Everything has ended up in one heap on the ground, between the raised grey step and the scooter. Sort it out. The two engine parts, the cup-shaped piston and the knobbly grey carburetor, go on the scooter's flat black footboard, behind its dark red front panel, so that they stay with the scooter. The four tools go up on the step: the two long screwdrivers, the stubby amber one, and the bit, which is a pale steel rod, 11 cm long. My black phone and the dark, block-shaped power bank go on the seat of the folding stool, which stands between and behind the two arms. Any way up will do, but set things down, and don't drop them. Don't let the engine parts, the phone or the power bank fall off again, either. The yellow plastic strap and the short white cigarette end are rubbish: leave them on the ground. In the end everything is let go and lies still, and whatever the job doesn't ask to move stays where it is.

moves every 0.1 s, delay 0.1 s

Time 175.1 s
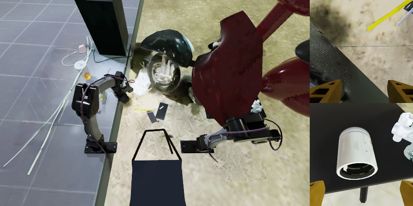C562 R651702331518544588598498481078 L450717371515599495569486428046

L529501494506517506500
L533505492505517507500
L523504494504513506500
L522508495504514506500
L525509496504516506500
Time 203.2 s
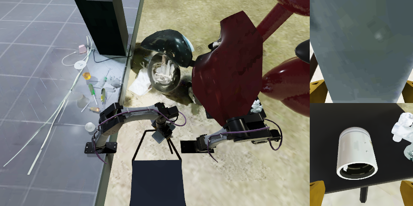C562 R651702331518544588598498481078 L516708304510596473563473428077

L478468466509513503490
L478468466509513503490
L478469468509512503490
L477469468508511504490
L477469469508511504490
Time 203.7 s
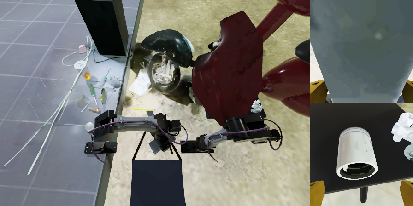C562 R651702331518544588598498481078 L512701287502597477549479416077

L477468470509510503490
L480465469509509502490
L482462469509508500490
L484461471508507499490
L484462471508507499490
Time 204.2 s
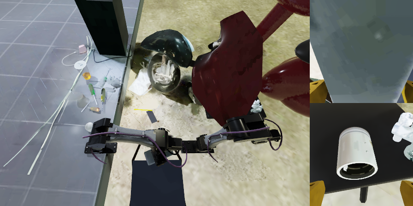C562 R651702331518544588598498481078 L506697271494598481537485408077

L483463471508507500490
L483465471508507500490
L482471470509510501490
L481478470510512503490
L484485480510510503490
